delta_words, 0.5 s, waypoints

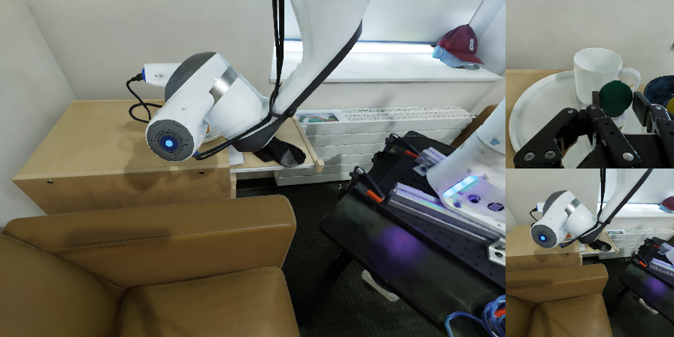R -129 338 568, -7 35 93, 100 -1 8, 38. Camera 509, 5 73 69, 100 -6 0

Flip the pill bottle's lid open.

R left 16 up 1 near 7 tipaway 27 ccw 1 tipleft 3 close 10
